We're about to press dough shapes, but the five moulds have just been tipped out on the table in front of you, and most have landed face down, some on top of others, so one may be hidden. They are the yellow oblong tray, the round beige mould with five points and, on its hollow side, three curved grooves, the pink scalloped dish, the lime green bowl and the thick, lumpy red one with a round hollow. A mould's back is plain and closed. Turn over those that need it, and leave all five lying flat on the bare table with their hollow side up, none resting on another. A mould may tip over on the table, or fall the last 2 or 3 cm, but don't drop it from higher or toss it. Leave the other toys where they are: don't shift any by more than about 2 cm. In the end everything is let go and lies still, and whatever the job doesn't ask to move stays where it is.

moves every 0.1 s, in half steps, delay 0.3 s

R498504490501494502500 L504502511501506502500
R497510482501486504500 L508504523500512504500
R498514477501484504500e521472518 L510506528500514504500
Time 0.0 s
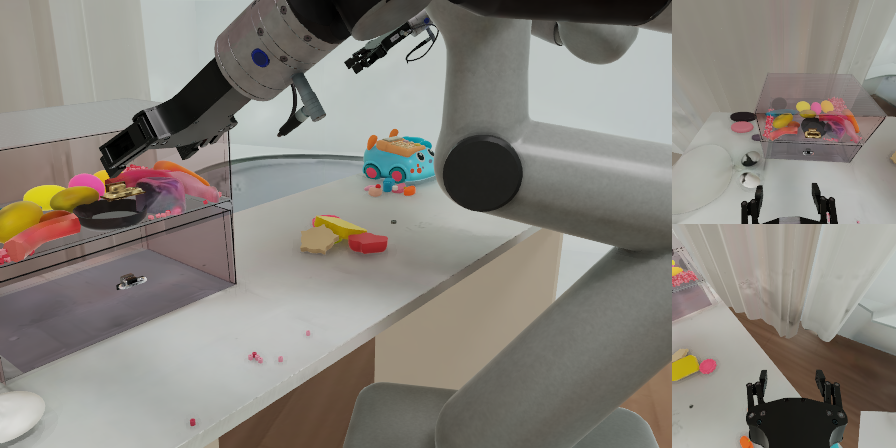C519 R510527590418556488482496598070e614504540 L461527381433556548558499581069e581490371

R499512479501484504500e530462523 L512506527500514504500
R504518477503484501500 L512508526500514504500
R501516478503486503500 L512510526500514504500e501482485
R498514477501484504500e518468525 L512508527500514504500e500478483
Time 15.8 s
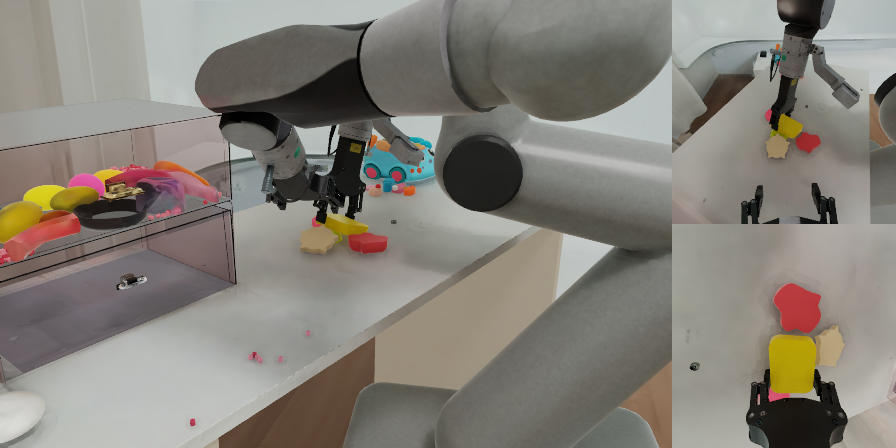C519 R502584507478596483428472437059e563501580 L492564463518565574597499477069e535500361

R496480489486504492490 L503496503515496499500
R494478477473508484490 L505492509529492498500
R486484490485506493490 L507502502516494496500
R490486491485508493490 L505500502516494496500
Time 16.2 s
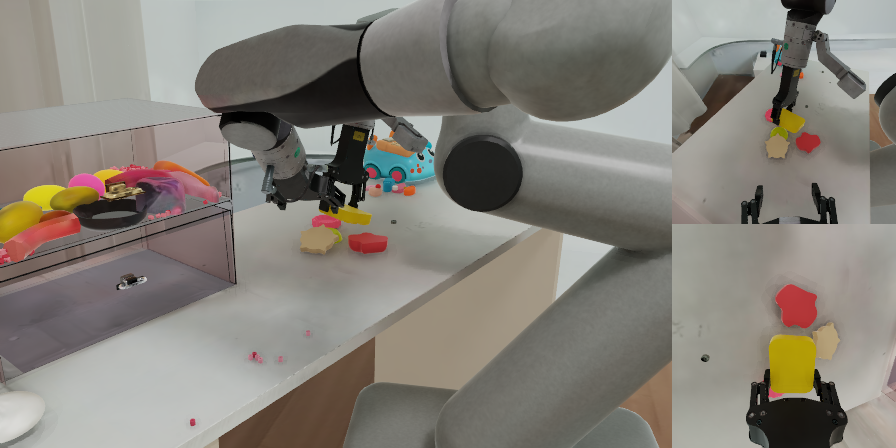C519 R504580506482596479426472439059e563499582 L492562464517561577597501477069e536500361

R494482479474510486490 L505492507526492497500
R492488490484506491490e494490507 L505500502516494496500
R492488490484506491490e494492507 L505498502516494496500
R492480479475508486490 L505490507525492497500
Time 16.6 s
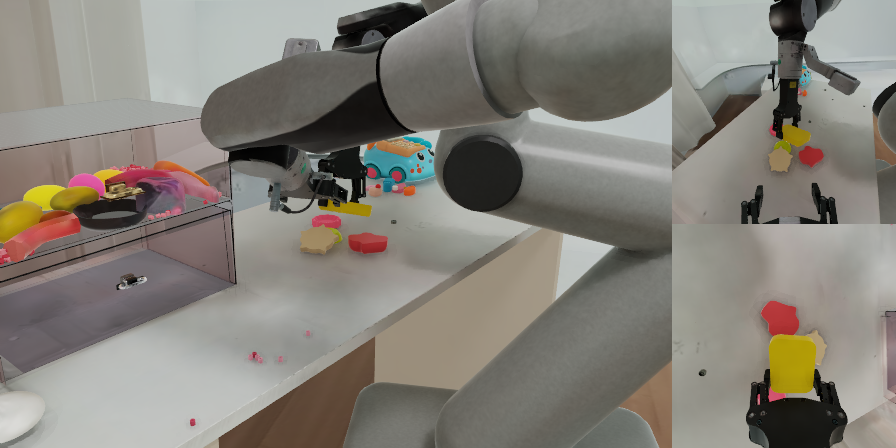C519 R503577503488593466421470447059e563498582 L493561465515549586598502481069e540500361

R490486491485506493490 L506500504514494497500
R490486489485506493490 L504500505514496497500
R496482478474508486490 L505492507523494498500
R491488488485506493490 L504498505515496499500
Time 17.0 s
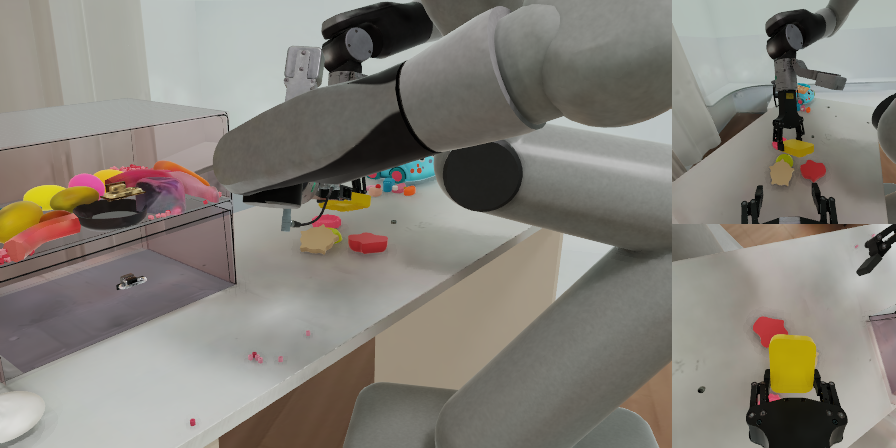C519 R502574500494588454415471455059e563497583 L494560466512536592599503486069e544502363

R493488488484506491490 L506500504514496497500
R495480476474508486490 L507492508520494497500
R493488488484506491490 L507498506514496497500
R495490487484506491490 L508498505514496497500
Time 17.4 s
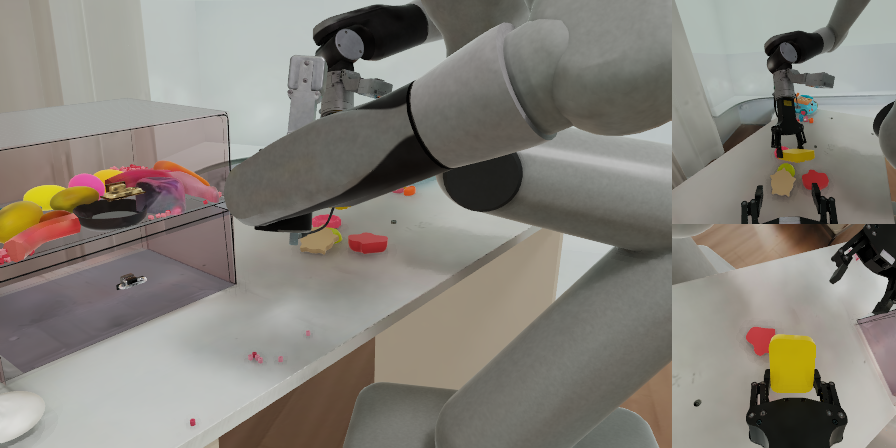C519 R502571496499580440411472464059e563497583 L495558467509523597599503490069e546504366

R495480476474508486490 L507492508520494497500
R494488485484504491490 L507498506512496498500
R496490484484504491490 L507498506512498498500
R495480476476508488490 L507494506516496498500
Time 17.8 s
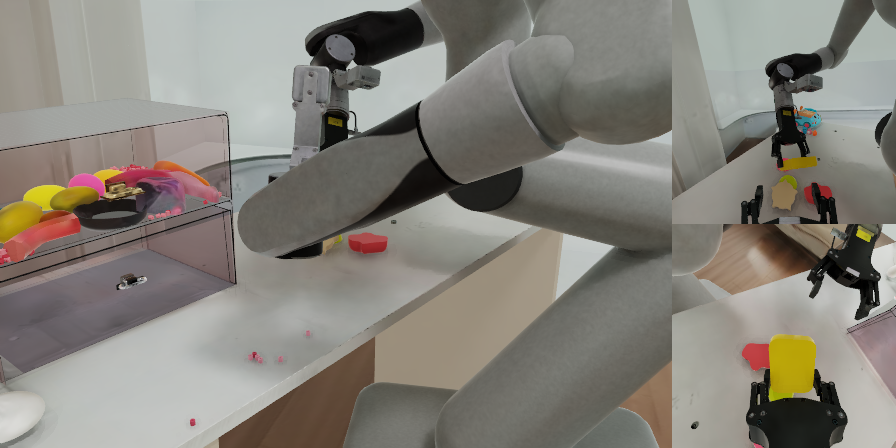C519 R501568493502569428407476474059e563499582 L496556468506510599600503494069e548506369

R495488487486506490490 L505498507510496498500
R497490486486504490490 L505496507510498498500
R496484482479506489490 L507494506514498497500e492504503
R496486484482506492490 L505496507512496498500e490502502
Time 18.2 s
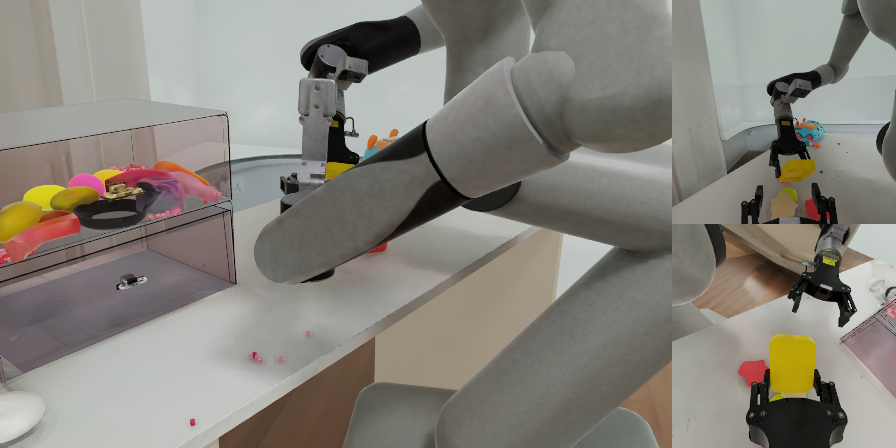C519 R501566490504560420404480480059e563501580 L496556470503502600600502497069e548508371

R496488484485504493490 L506498504508498499500
R498486484484504491490 L506496504508498499500
R496488484486504490490 L504496505508498499500
R497490486486504492490 L504498505508498499500
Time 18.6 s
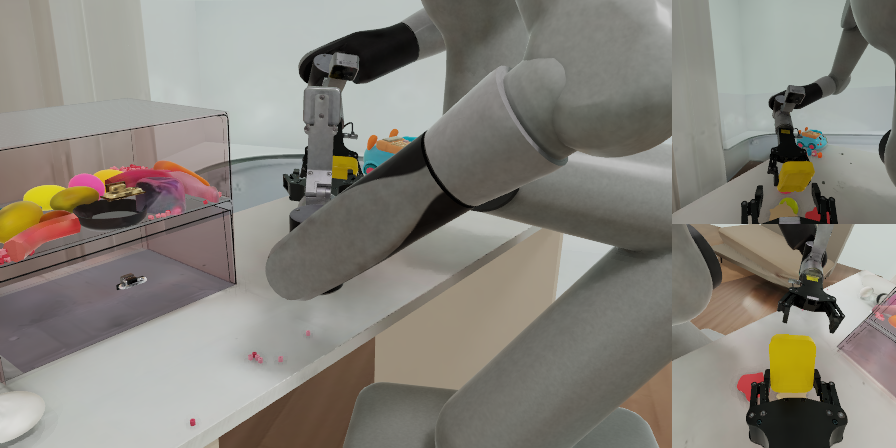C519 R500564487505550414402485486059e563502578 L497554471501494600600501499069e548509372

R498490488487504494490 L504498505506498500500
R498490490490504495490 L504496505506498500500e488498496
R498490490490502495490 L503496503e485498493
R498490490490502495490 L504502500502500499500
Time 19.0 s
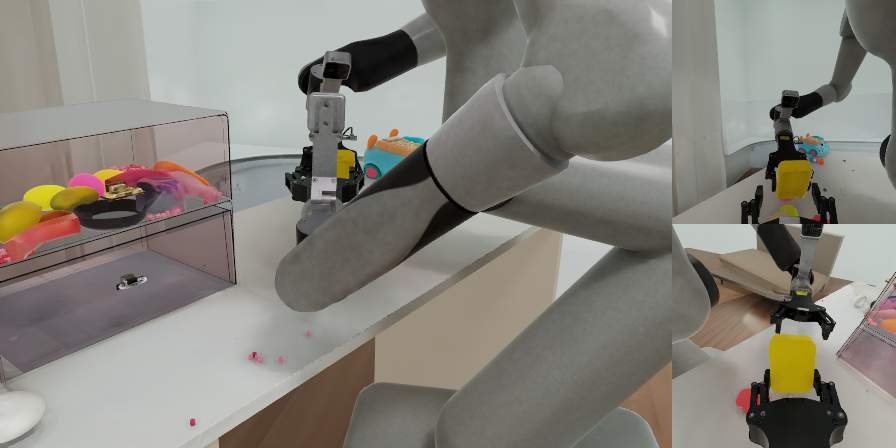C519 R500562484505540408401491491059e563505576 L498553471500488599600501500069e548510374

R497492491492502496490 L503500501504500499500
R497492491492502496490 L503498503504500500500
R497492492495502498490 L501498504
R499494492495502498490e491496503 L503498503504498499500
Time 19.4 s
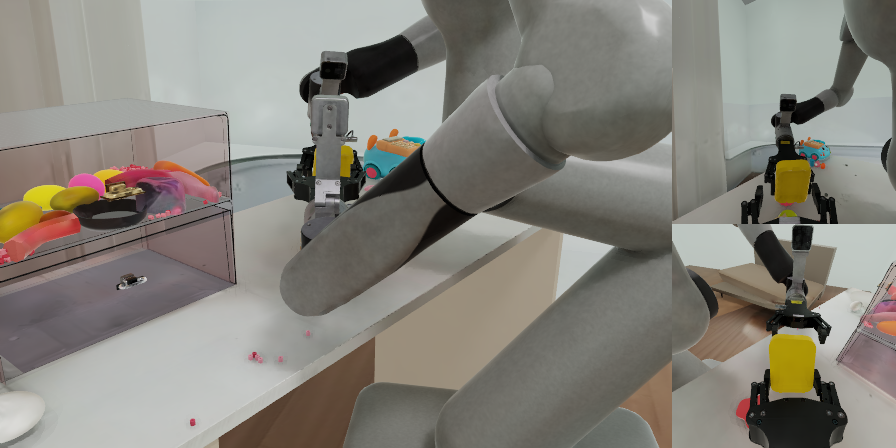C519 R500560483504534406400494493059e563506575 L498553472499485599600500501069e547510373

R499492492492502496490e491496503 L503498503
R498494494492500496490 L505500502504500499500e490500497
R497492492492502496490 L505498502e489500498
R497490491492502496490 L503500501503500501500
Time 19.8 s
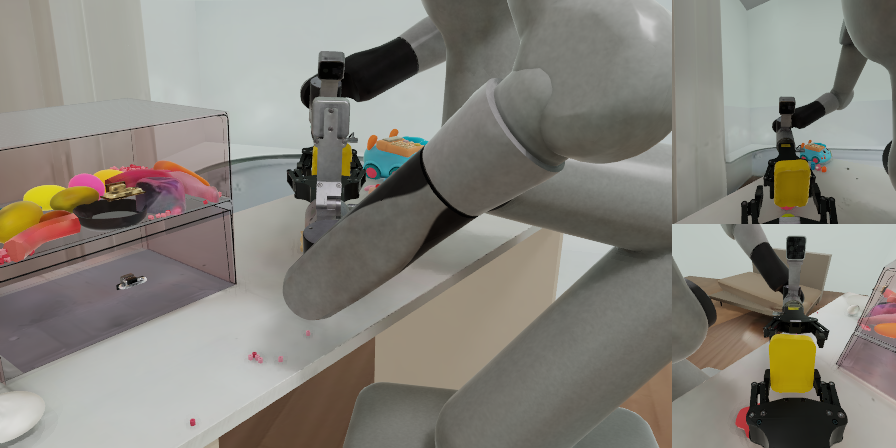C519 R500559481504529404400496495059e562506575 L498552472498483599600500502069e546511374

R498492490492502496490 L503498503
R498492490492502496490 L504498505504500499500
R499492492493500498490 L503498503
R499494496e491496503
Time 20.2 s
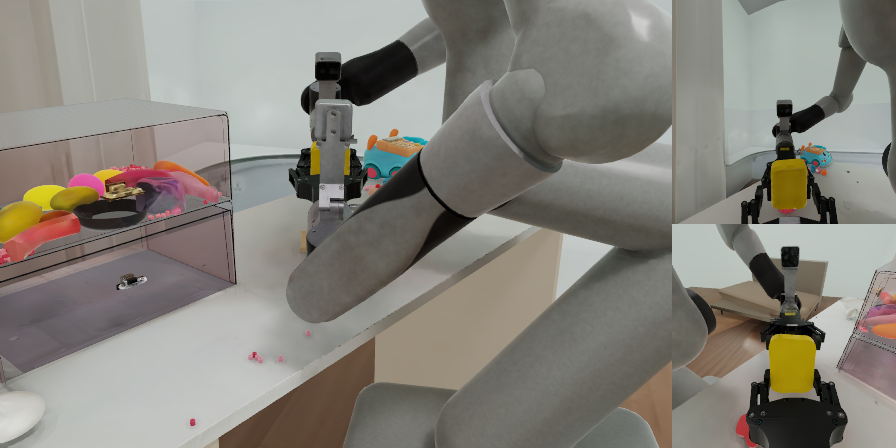C519 R499558481503524403400499497059e562507574 L499552473498481598600500502069e546511374

R499496496e492494507
hold
R497496499
R497496499
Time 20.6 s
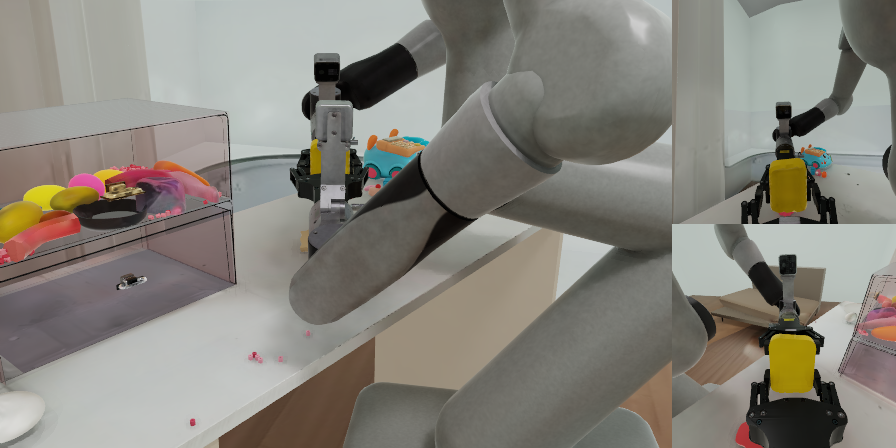C519 R499558479503521402400501497059e561507574 L499551473498480598600500502069e546511375

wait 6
R499500498 L501498502
R500502494 L500498506502498499500
R500502494 L500498506
R502502493 L502498506
R502502493 L502498506
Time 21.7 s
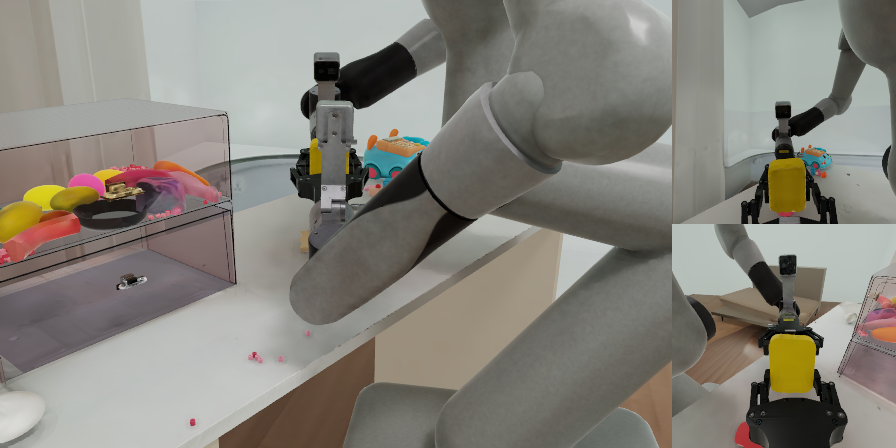C519 R499557479503521402400500497059e560507574 L499551473497479598600500503069e546511375

R502502493 L503498508
R502504493 L503498508
R501504491 L501498508
R500504494 L500500506
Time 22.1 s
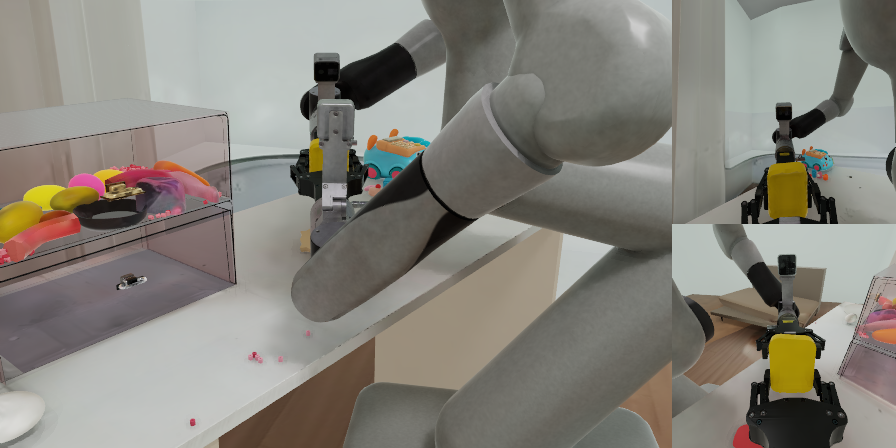C519 R499557478503521402400500497059e560507573 L499551475497479598600500503069e546512375

R501504497e493496505 L501500504
R501504497e494494507 L501500504
hold
hold
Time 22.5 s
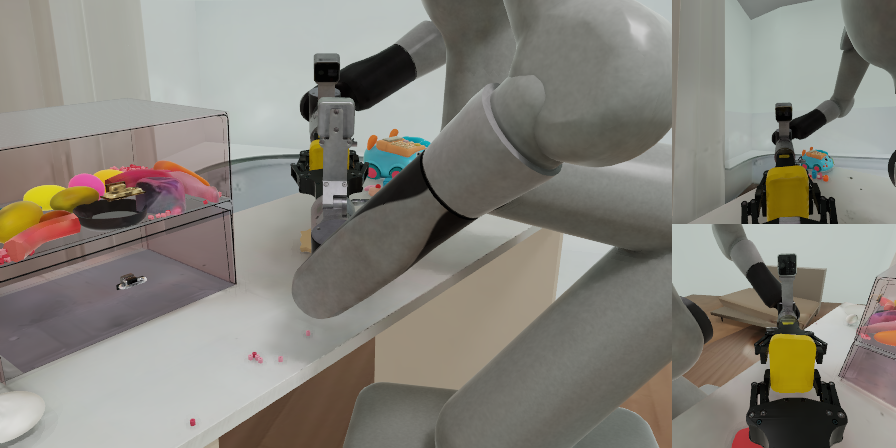C519 R499558476503520402400500497059e560508573 L499550476497478598600499503069e546512376

L501500502500500500475
L501500502500500500475
L500500500500500500484
L500500500500500500487
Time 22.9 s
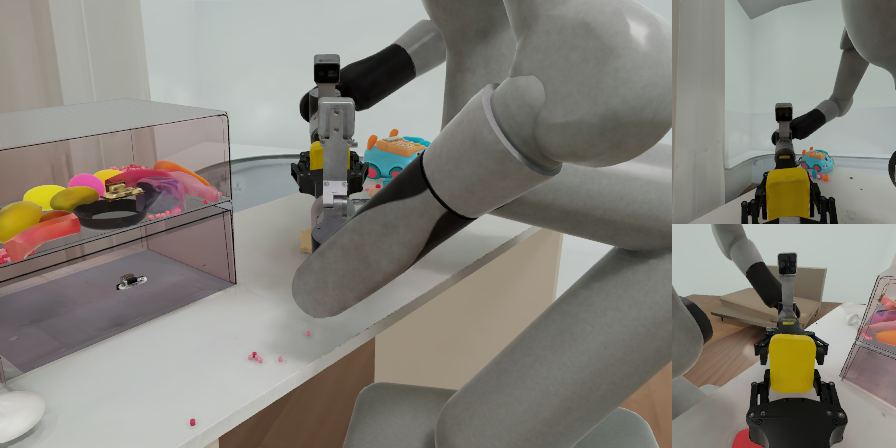C519 R499558476503521402400500497059e559507573 L499550476497478598600499503061e546512376

L500500500500500500487
L500500500500500500487
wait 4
R500500500500502500514
R500500500500502500512
R502500499499500498509
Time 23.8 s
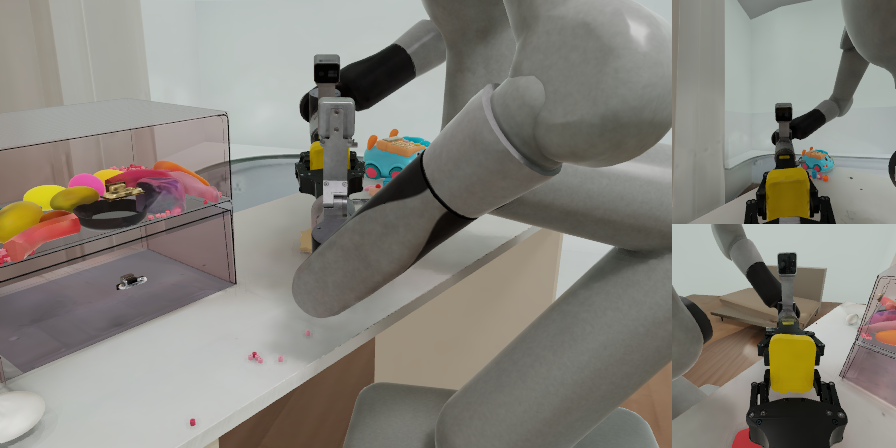C519 R499558476503521402400500497059e559507574 L499550476497479598600499503058e546512376

hold
hold
hold
hold
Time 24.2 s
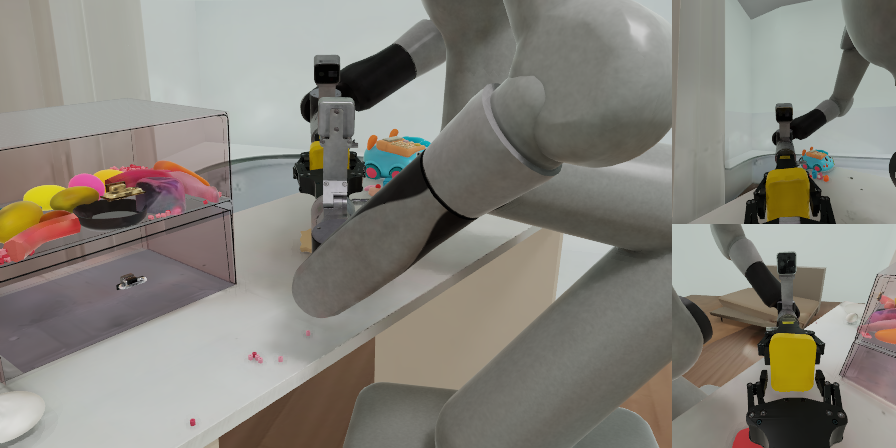C519 R499558476503521402400501497069e559507574 L499550476497479598600499503058e546512376

R500498504 L500500496
R500498511 L500502489
R499496520 L499504481
R498496524 L499508475
R506506521508488510500 L497516475485504506490
R511516517514478520500 L495524476473510512490
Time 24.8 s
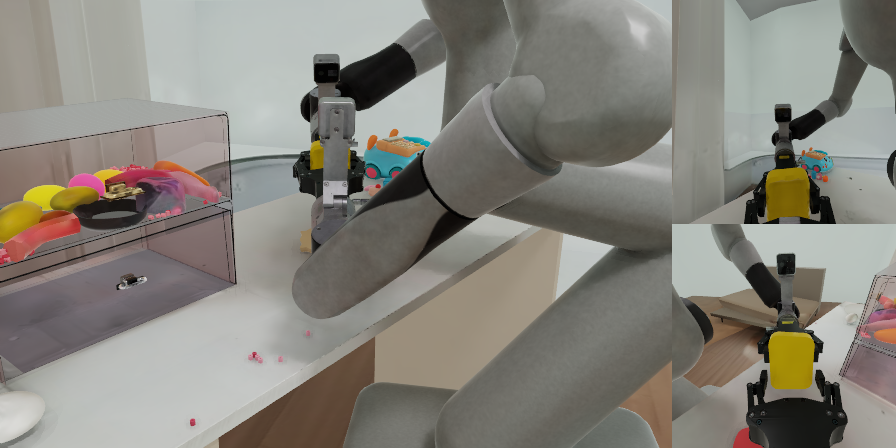C519 R499558477503520402400501497069e559507574 L500550475497478598600500503058e546511375

R509516514515474522500 L491522476470514517490
R512518510514474520500 L492522477470514517490
R504508505507486512500 L491508486485506510490
R506510504507484512500e475488507 L491510486485506510490
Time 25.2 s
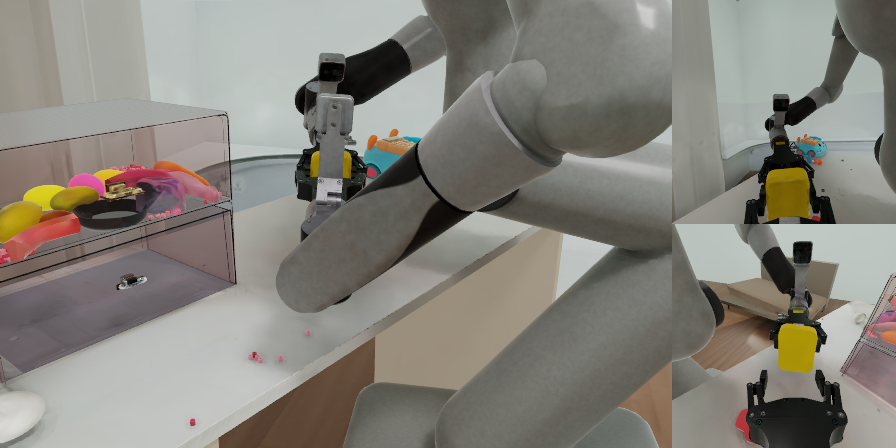C519 R501560481511527404401492487069e557505575 L500554471504491600600505497058e545509371

R514518508511476519500e469484507 L492520484475510513490
R510520511515474522500 L488520479471512515490
R512518510514474520500 L489520481472512517490
R515516505512474521500 L489520481474512516490
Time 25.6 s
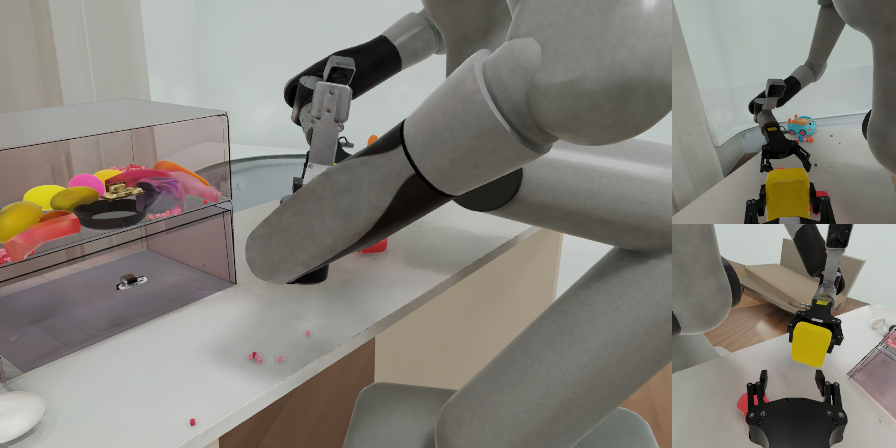C519 R504563483522537410407481469069e552504575 L499559467512510599598514486058e542505366

R514516503512476521500 L489520481474512516490
R515518505511476519500e472484506 L489522481474512516490
R515518505511474519500e470482507 L487520481474512516490
R512520508514474520500 L487520481473510514490
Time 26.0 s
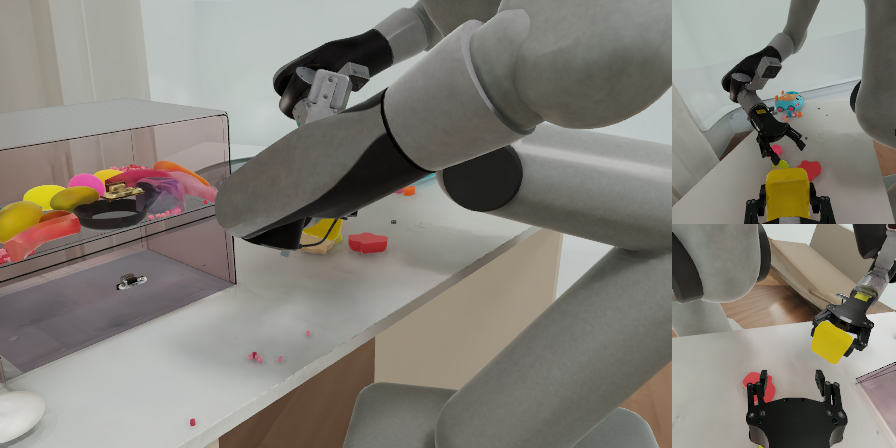C519 R507568485531551420418472451069e547502576 L498564464519532593594521473058e538501362

R512516504512476521500 L491520482475510513490
R516516503511476519500 L494522483477512513490e491500499
R516518503511476519500 L492522484475512513490e491502503
R513516501511476519500e477488502 L487518488478510515490
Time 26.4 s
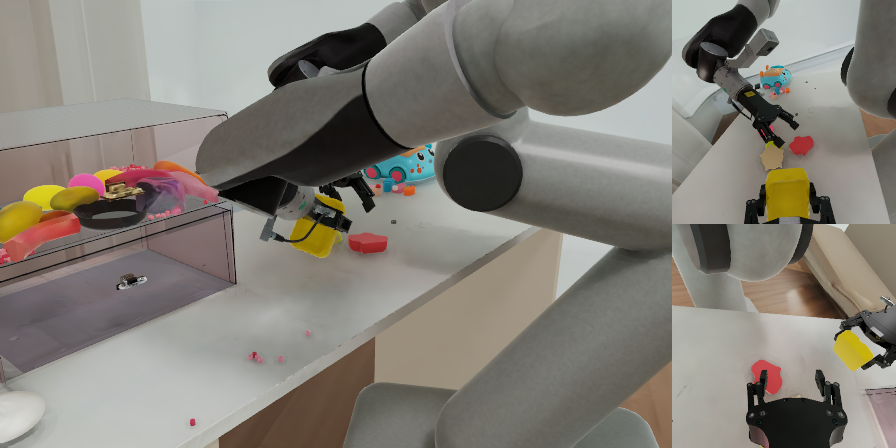C519 R510572486536563431433466434069e543500576 L496569460522551583589524462058e535499360

R513514501510478515500e475486503 L490516489481510513490
R506508504509484512500 L495512491486506507490
R503504501506486511500 L495512491488506507490
R503504501507486512500 L494516489486508507490
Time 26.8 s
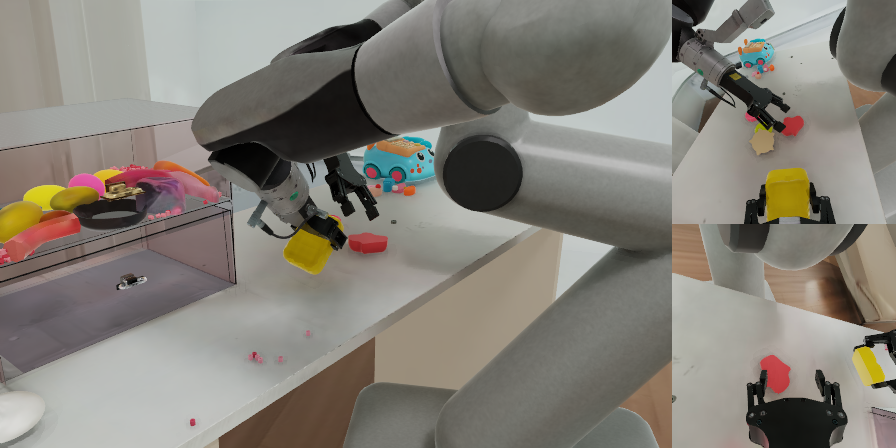C519 R512576487538572442448464423069e541500576 L495573457523565572584525451058e534499360

R504502500507486512500 L492514490486506507490
R504500499505490507500e482486503 L494506496493504505490
R502502499507486508500e475484501 L497504497489506506490
R500504504510480515500 L496508495481508511490
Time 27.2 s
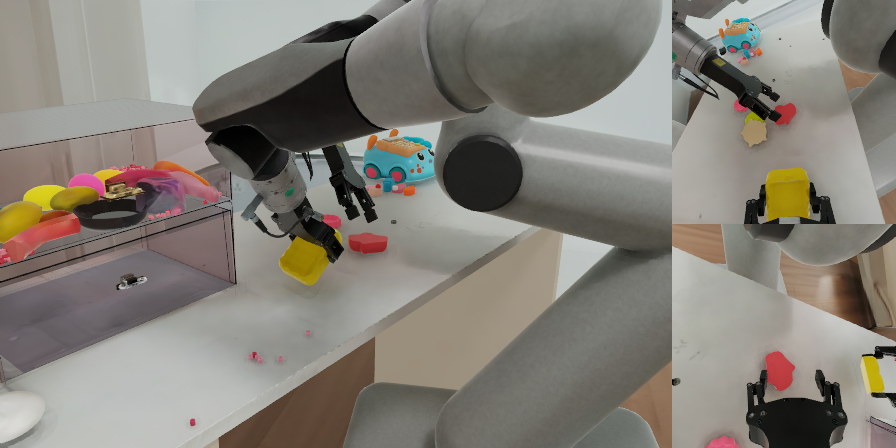C519 R513577488536579450460465415069e538498575 L494577454522575563580523444058e531499361

R503504501511478519500 L497504499480510514490
R506506500511478517500 L497504499481510511490
R506504500511478517500 L496504500481510511490
R504504500511478517500e472486493 L496504500481510511490e468498505
